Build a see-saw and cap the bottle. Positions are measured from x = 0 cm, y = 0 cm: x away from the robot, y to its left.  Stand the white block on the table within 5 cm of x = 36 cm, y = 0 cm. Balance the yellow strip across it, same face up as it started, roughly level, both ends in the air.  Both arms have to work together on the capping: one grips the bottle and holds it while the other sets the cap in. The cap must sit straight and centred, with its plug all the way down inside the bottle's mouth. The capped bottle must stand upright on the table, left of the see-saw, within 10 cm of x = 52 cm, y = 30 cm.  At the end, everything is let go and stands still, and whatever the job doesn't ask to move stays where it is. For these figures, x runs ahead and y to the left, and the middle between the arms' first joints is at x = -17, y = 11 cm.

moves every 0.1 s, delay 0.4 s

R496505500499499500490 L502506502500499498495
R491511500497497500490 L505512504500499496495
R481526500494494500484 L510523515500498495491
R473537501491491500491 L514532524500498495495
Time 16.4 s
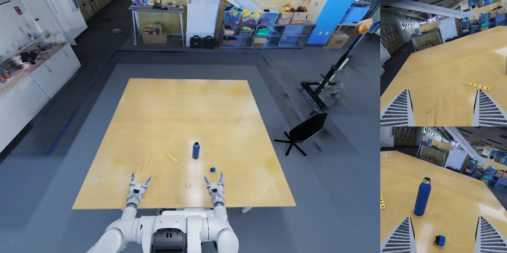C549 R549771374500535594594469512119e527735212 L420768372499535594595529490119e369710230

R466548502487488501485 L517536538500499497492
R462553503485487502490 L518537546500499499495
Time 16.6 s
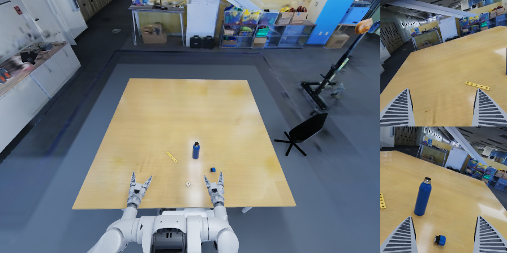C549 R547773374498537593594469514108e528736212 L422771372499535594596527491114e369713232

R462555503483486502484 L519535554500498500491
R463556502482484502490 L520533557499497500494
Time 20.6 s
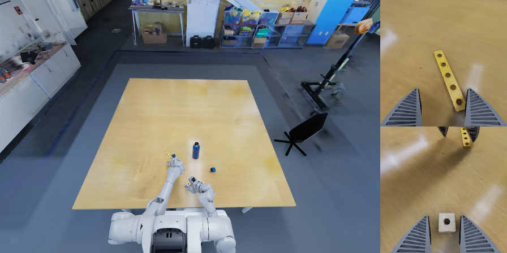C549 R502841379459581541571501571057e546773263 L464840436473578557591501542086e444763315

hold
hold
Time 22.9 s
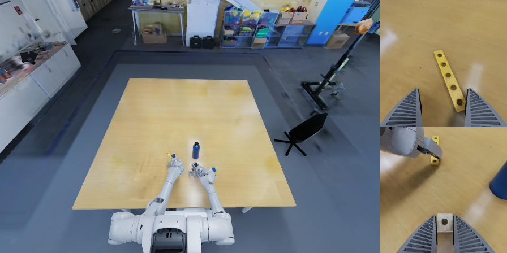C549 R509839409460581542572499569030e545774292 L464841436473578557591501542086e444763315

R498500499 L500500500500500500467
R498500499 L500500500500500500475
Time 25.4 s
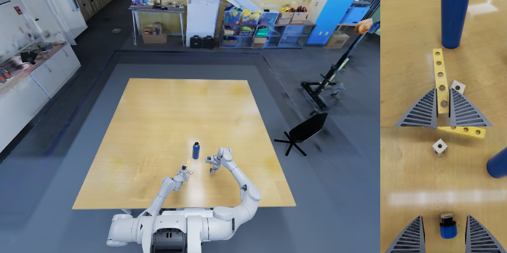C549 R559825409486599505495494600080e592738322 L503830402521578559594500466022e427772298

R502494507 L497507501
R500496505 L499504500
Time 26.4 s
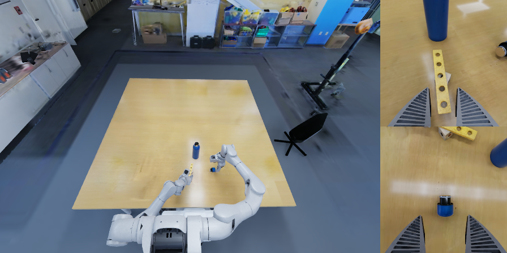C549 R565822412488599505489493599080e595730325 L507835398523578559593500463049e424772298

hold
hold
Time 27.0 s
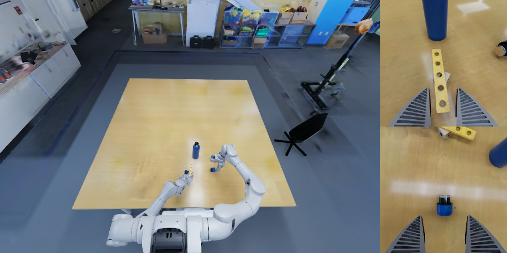C549 R565822411489599505489494599080e595730325 L507835398523578559593500463049e424772298

L503469522509499496521
L507465538517499492530
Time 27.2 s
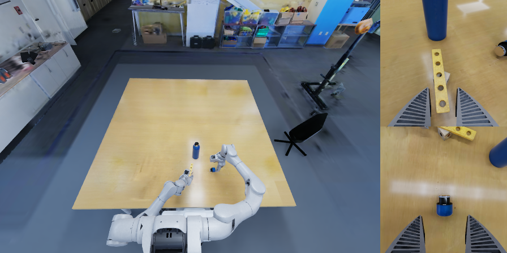C549 R565822411489599505489494599080e595730325 L507835398523578559593501463057e424772298

L511465548522499490521
L508461550524501490523
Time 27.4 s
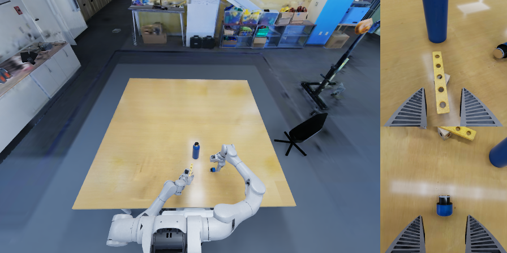C549 R565822411489599505489494599080e595730325 L507831399523577560593500463075e424772298

L508455548524503490514
L505459542522502492507
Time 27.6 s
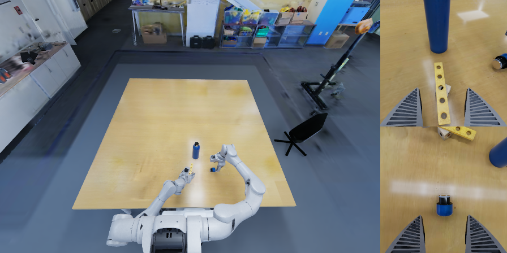C549 R565822411489599505489494599080e595730325 L509823406527568568593499464093e421772299

L502467536519501494500
L502483526511501496500
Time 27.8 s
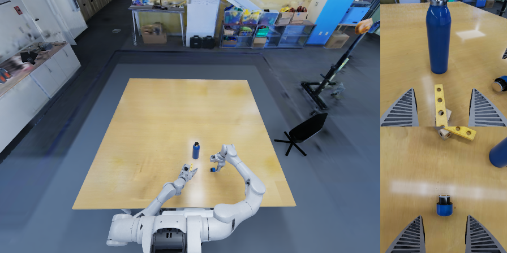C549 R565822411489599505489494599080e595730325 L512816416531554578593499464109e417771300

L503493520506501498500
L503497510
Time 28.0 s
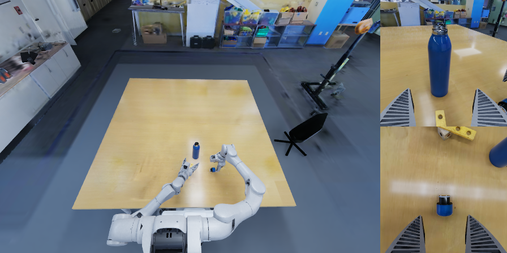C549 R565822411489599505489494599080e595730325 L513807424535538585593499462115e414770302

L502497504
L501498501
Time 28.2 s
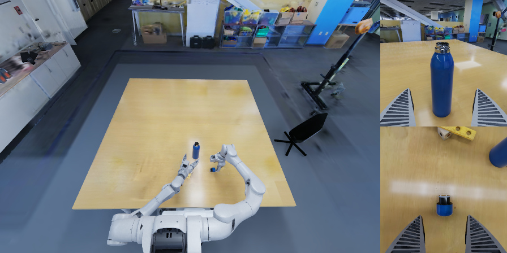C549 R565822411489599505489494599080e595730325 L513803430537530588592500462115e413769303

L501499501
hold
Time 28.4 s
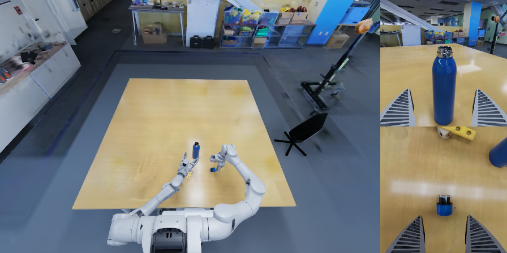C549 R565822411489599505489494599080e595730325 L513803432537528589592500462115e414769305

L501498500
hold
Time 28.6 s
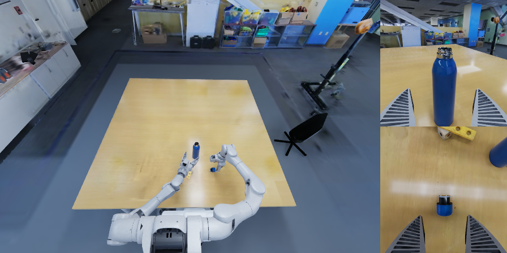C549 R565822411489599505489494599080e595730325 L513803432537527589592500461115e414769305

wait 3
R499509500500500500495 L505503509
R498517501500500500495 L509506518
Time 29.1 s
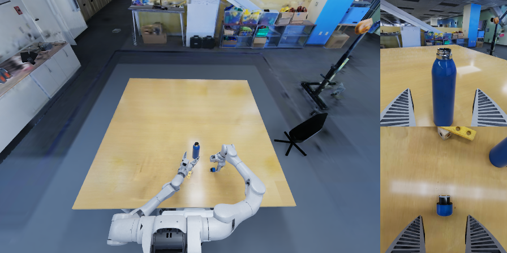C549 R565822411489599505489494599080e595730325 L514803432537527589592500461115e414769305

R495531500500500500489 L517510534500500500494
R494542501500500500493e490510504 L522512546500500500494
R495538499499499500494e491508505 L520508541500500499495
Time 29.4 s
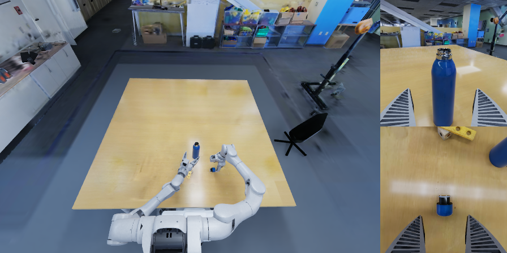C549 R565823412489599506490493599079e595731325 L514803433537528589592501461115e415768306

R495522504 L516502531
R496512504 L510501519
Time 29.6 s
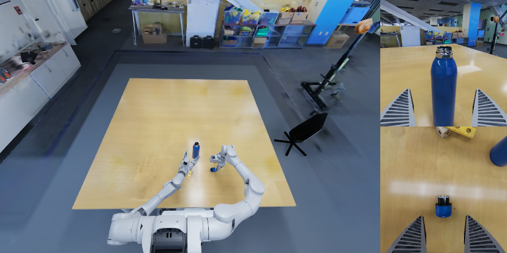C549 R564828413488599506490493599072e594732325 L516806439537528588592501461113e419767311

R497510500 L507500512
R498507498 L504499505
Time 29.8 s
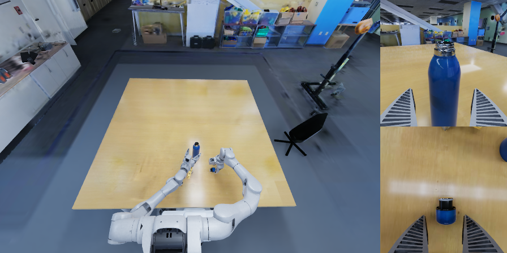C549 R564837411489599505490494599068e592734326 L520809448537528588592501461109e424764317

R499504498 L502499502
R500502498
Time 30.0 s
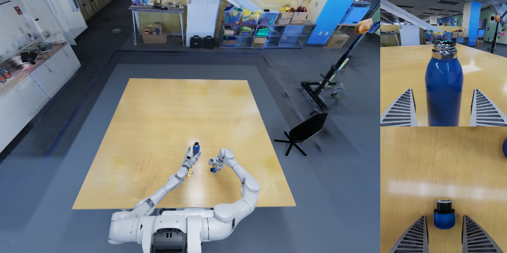C549 R563839413488599506490493599066e591735327 L522809452537528588592500461108e428762321

R500502498
R500502499
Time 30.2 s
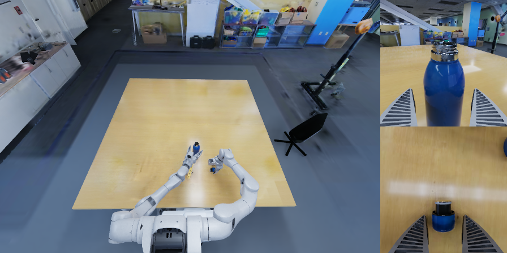C549 R563840413488599505490493599066e590735327 L523809453537528588592500461108e429761322

R500502499
hold
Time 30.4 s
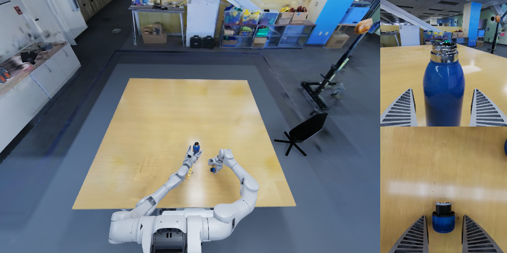C549 R563841413488599505489494599066e590735327 L523809453538528588592500461108e429761322

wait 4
R500500500500500500463 L500500500500500500460
R500500500500500500463 L500500500500500500460
R500500500500500500482 L500500500500500500465
R500500500500500500488 L500500500500500500482
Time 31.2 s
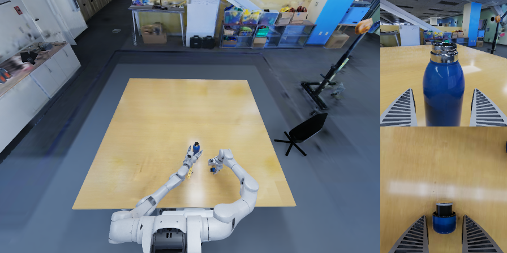C549 R563841413488599505489494599066e590736327 L523809453538528588592500461108e429761323

R500500500500500500488 L500500500500500500482
R500500500500500500488 L500500500500500500482
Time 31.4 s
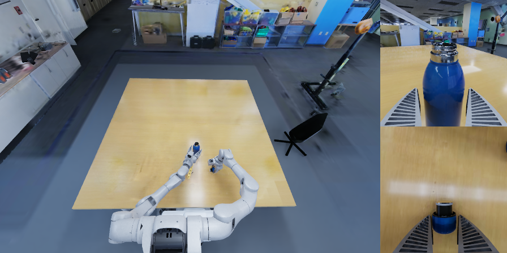C549 R563841413488599505489494599043e590736327 L523809453538528588592500461074e429761323

L499494500
L498487500
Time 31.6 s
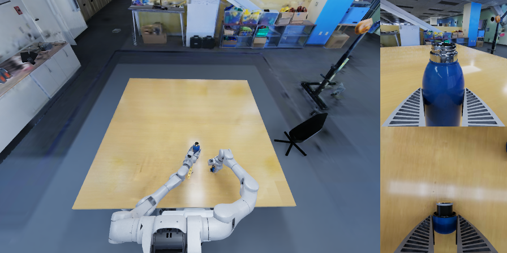C549 R563841413488599505489494599043e590736327 L523809453538528588592500461074e429761323

R499493500 L479482502
R498486501501500500490 L459481505
R482477509507493499490 L440488505
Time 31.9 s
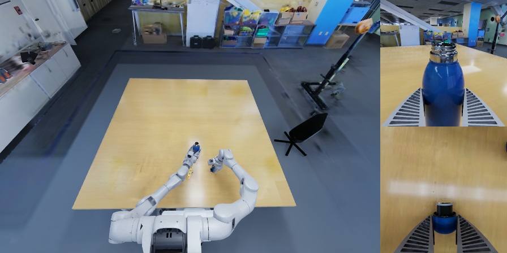C549 R563841413488599505489494599043e590736327 L523809453538528588592500461074e429761322

R467471517513486498490e514486494 L432494504
R452467523519478499490e515486491 L427500503
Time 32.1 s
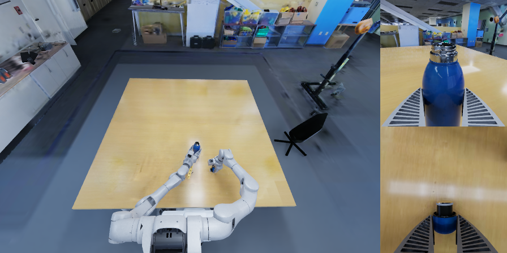C549 R562841412488599505489494599043e590735327 L521805453538527588592499460074e425762322

R448463528523474499490 L427502502
R444462526525471499490 L427504501
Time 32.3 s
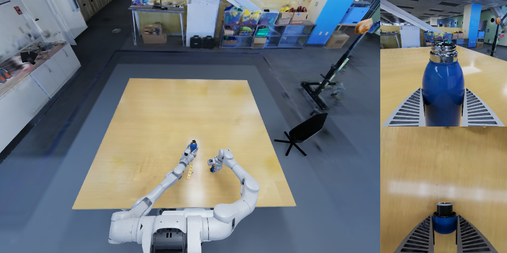C549 R560837413489599508485491598043e592734326 L511801454538527588592499461074e418762319

R443463523526469499490 L427504500e463494477
R444463522527469499490 L429505499e467493477
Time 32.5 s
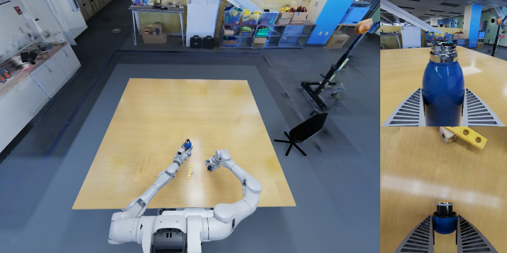C549 R551832417488598518471479593043e594732325 L497800455538527588592499461074e408762316

R444464520527470498490 L433508496500499501490
R445463519527471497490e501506493 L445511497
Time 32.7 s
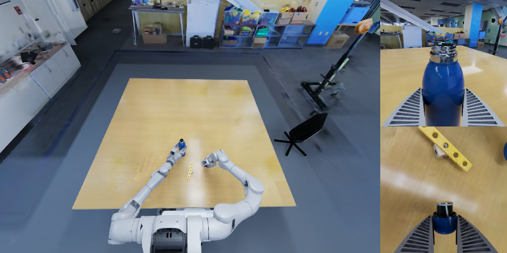C549 R539824423483593533452463580043e597730323 L483801456538528588592499461074e400761312

R445461518528471496490e498508495 L455514498
R444464515529472496490 L474515499
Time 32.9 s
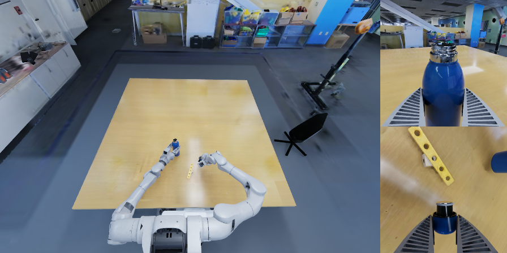C549 R528816429475585546436450558043e598729321 L468801456538527588592499461074e393759308

R443463515530473496490 L487515500
R443462516530476496490 L496509500
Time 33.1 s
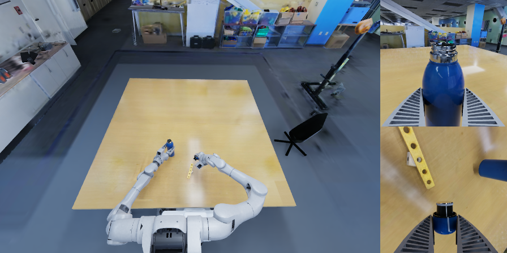C549 R517808434466575557425442532043e599730319 L457803455537528589592500461074e389758305

R444462517530478495490 L499505500
R443461518531479496490
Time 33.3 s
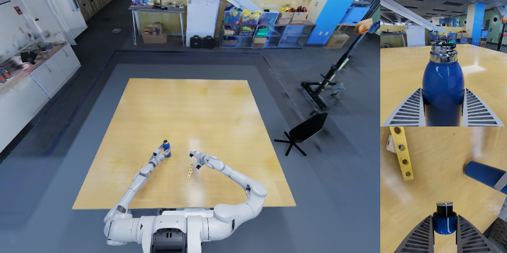C549 R506800438456563564420440503043e598732319 L451806455537528589592500462074e387757303

R442460519531481496490
R440461519530483496490
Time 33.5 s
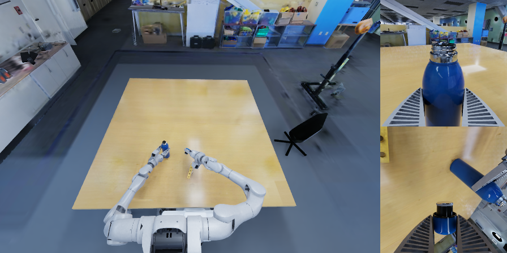C549 R495792441446550567420446476043e596733320 L450809454537528589592500462074e387757303

R436461518529483496490e459521524
R440469516525486496490e456519523
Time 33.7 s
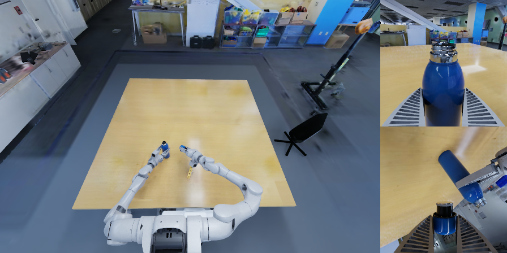C549 R483785443437537568424457452043e593736323 L450809454537528589592500462074e387757303

R445481513520489497490
R458492507513492498490
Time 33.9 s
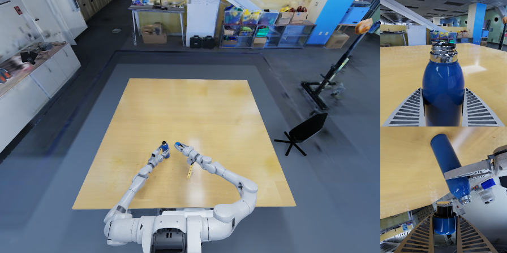C549 R472779447429525566429472435043e587739327 L450809454537528589592500462074e387757303

R470495507509494499490
R485500504505497499490
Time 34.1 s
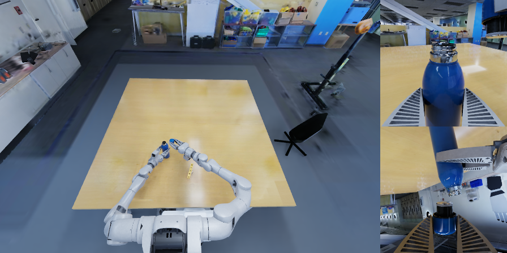C549 R460772450423516562436488424043e579743331 L450809454537528589592500462074e387757303

R494501502
R498499501
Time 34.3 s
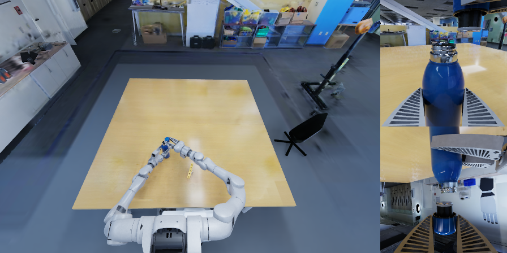C549 R452772452420512558441496419043e572745334 L450809454537528589592500462074e387757303

R499498501
R500497500
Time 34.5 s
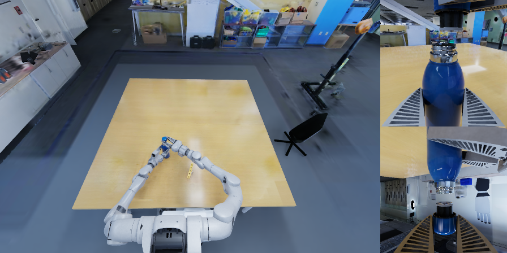C549 R448773452418511557443500418043e568746336 L450809454537528589592500462074e387757303

R500497499
R500497499
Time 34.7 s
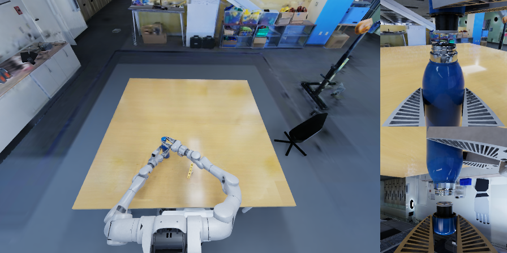C549 R448773453418511557443500418043e567746336 L450809454537528589592500462074e387757303

R500498500
hold
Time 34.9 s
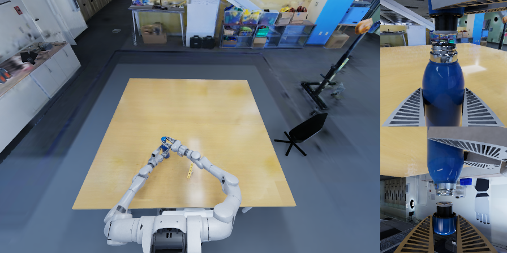C549 R448773453418510557443501418043e567746336 L450809454537528589592500462074e387757303

hold
hold
R500502500499500501490
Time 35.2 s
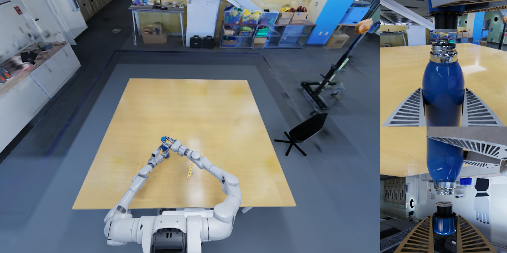C549 R448773452418510557443501418043e567746336 L450809454537528589592500462074e387757303

R499505500
R499506500
R499504500
R499504500
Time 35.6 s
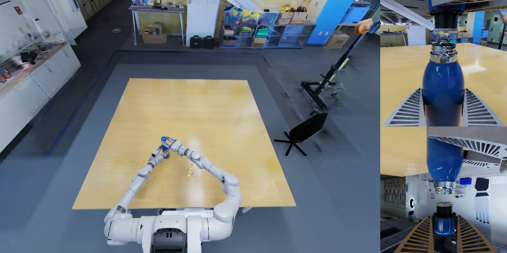C549 R448773452418510557443500418043e567747336 L450809454537528589592500462074e387757303

R499504500
R499503500
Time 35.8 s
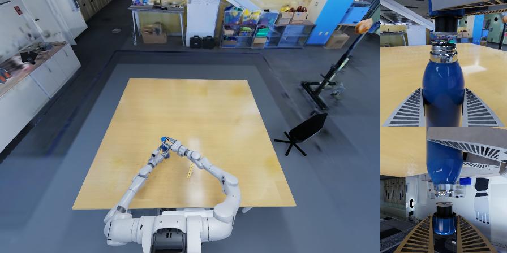C549 R448774452418510557443500418043e566747336 L450809454537528589592500462074e387757303

R499503500
R499503500
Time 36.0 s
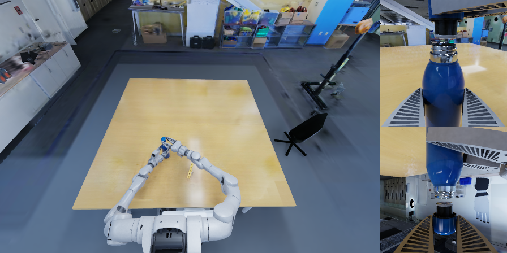C549 R448775452418510557443500418043e566747335 L450809454537528589592500462074e387757303

R499503500
R499503500
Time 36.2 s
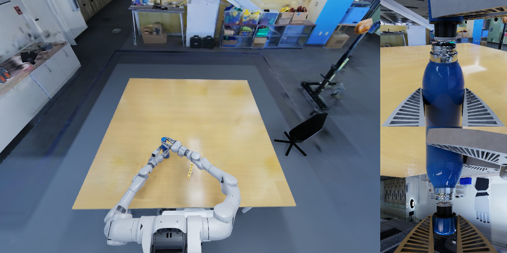C549 R448775453418510557443500418043e565748335 L450809454537528589592500462074e387757303

R499503500
R499503500
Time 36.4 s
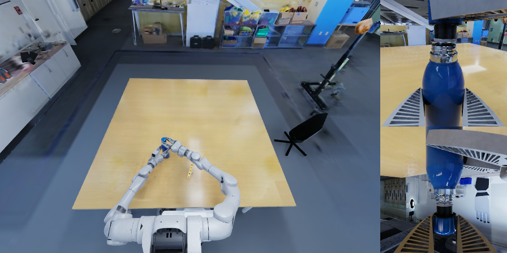C549 R448776453418510557443499418043e565748335 L450809454537528589592500462074e387757303

R499503500
R499503500
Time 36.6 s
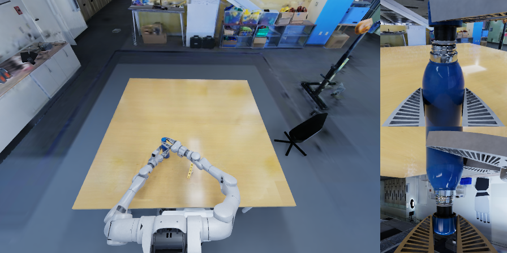C549 R448776453418510557443499418043e565748335 L450809454537528589592500462074e387757303

hold
hold
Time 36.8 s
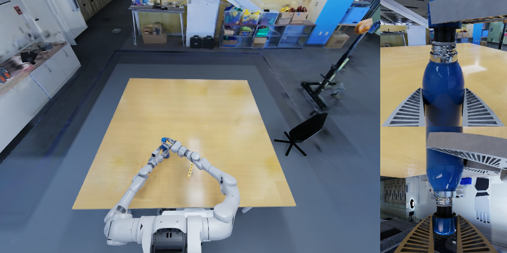C549 R448777453418510557443499418043e564748335 L450809454537528589592500462074e387757303

hold
hold
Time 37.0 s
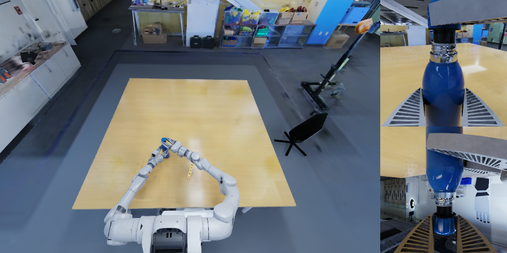C549 R447777453418510557443499418043e564748335 L450809454537528589592500462074e387757303

R500502500
R500503500
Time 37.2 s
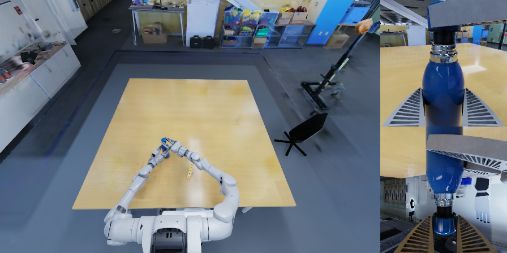C549 R447778453418510557443499418043e564748335 L450809454537528589592500462074e387757303

R500505500
R500506500
R500508500
R500509500
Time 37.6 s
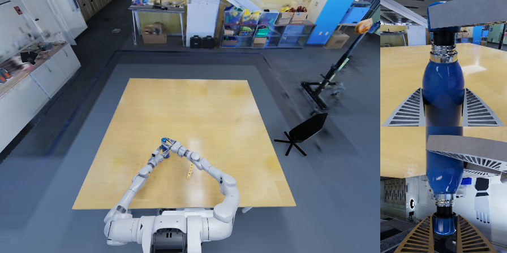C549 R447778453418510557443499418043e563749335 L450809454537528589592500462074e387757303

R500510500
R500510500
